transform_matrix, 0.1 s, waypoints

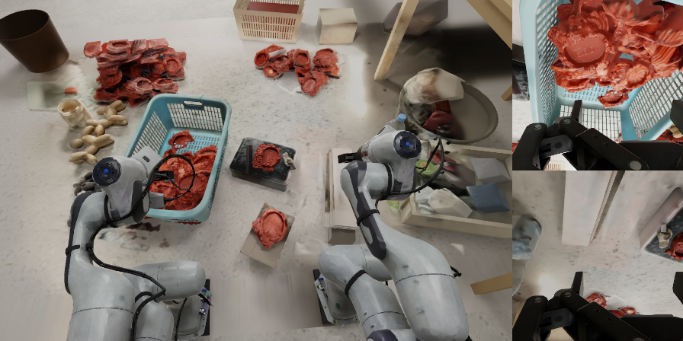R 347 -367 404, 47 -1 -88, 2 100 0, 88. L 346 344 398, 47 -1 -88, 2 100 0, 88. Camera -189 11 1248, 53 -2 -85, -8 -100 -3
right matrix: -0.881 0.016 0.474 0.347 0.014 1.000 -0.007 -0.367 -0.474 0.001 -0.881 0.404; gripper: 0.088
left matrix: -0.882 0.021 0.472 0.346 0.016 1.000 -0.014 0.344 -0.472 -0.005 -0.882 0.398; gripper: 0.088

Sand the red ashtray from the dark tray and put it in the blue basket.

right matrix: -0.908 -0.089 0.408 0.392 -0.103 0.995 -0.012 -0.326 -0.405 -0.053 -0.913 0.380
